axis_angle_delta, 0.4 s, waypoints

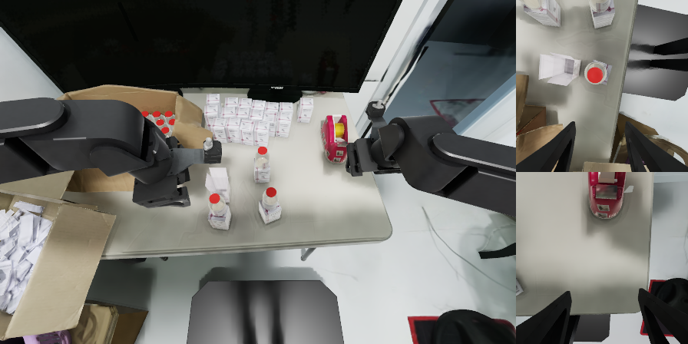R 485 -213 149, 26 1 -97, 7 -100 1, 66. L 400 161 208, 3 -20 -98, -99 -16 1, 49. Base. Camera 220 25 591, 49 0 -87, -1 -100 0

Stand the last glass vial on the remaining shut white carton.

right position: 0.0 0.0 0.0; rotation: -0.01 -0.99 0.17 0.3; gripper: 6.7
left position: 0.0 0.0 0.2; rotation: -0.37 0.56 -0.74 0.1; gripper: 5.0
base: 0.0 0.0 0.0
